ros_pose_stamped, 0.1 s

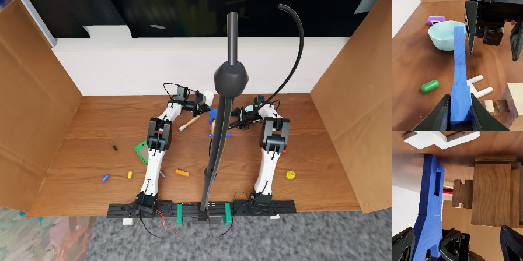R 471 -178 98, 18 83 -53, -98 16 -8, 68. L 523 -53 138, 3 -96 -28, -100 -3 0, 12. Camera -184 42 995, 55 -2 -84, -2 -100 1
right_pose: {position: {x: 0.4714, y: -0.1777, z: 0.0978}, orientation: {x: -0.582, y: 0.654, z: 0.285, w: 0.391}}
right_gripper: {position: 0.0680}
left_pose: {position: {x: 0.5233, y: -0.0534, z: 0.1375}, orientation: {x: 0.573, y: -0.560, z: 0.429, w: 0.416}}
left_gripper: {position: 0.0119}

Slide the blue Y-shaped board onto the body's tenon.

right_gripper: {position: 0.0676}
left_pose: {position: {x: 0.5114, y: -0.0514, z: 0.1511}, orientation: {x: 0.570, y: -0.557, z: 0.423, w: 0.432}}
left_gripper: {position: 0.0000}
